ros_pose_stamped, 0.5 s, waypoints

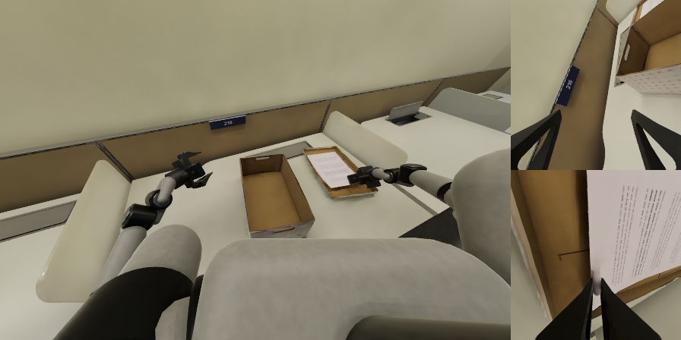R 536 -469 59, 39 6 -92, 90 16 40, 9. L 459 256 265, 82 -53 -20, -45 -40 -80, 84. Base. Camera 63 62 642, 69 0 -72, 0 -100 0
right_pose: {position: {x: 0.5360, y: -0.4689, z: 0.0592}, orientation: {x: 0.629, y: 0.750, z: 0.154, w: 0.134}}
right_gripper: {position: 0.0086}
left_pose: {position: {x: 0.4586, y: 0.2562, z: 0.2650}, orientation: {x: -0.560, y: 0.535, z: -0.621, w: 0.117}}
left_gripper: {position: 0.0844}
base: {forward: 0.0000, left: 0.0000, turn_left: 0.000}

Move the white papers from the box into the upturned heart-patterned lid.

right_pose: {position: {x: 0.5378, y: -0.4642, z: 0.0346}, orientation: {x: 0.633, y: 0.760, z: 0.115, w: 0.098}}
right_gripper: {position: 0.0000}
left_pose: {position: {x: 0.4587, y: 0.2564, z: 0.2648}, orientation: {x: -0.561, y: 0.535, z: -0.621, w: 0.117}}
base: {forward: -0.0002, left: 0.0000, turn_left: 0.000}
